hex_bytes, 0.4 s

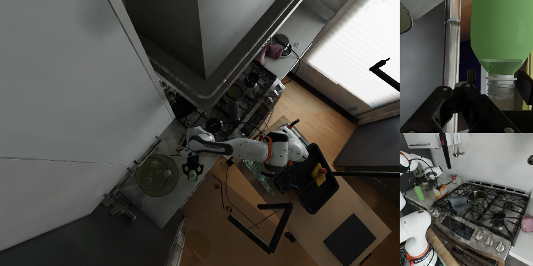R -47 1314 -64, -3 38 -92, 100 1 -3, 51. Camera 1503, 0 98 18, 100 0 0

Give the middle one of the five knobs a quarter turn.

8028067FE8008008006C0
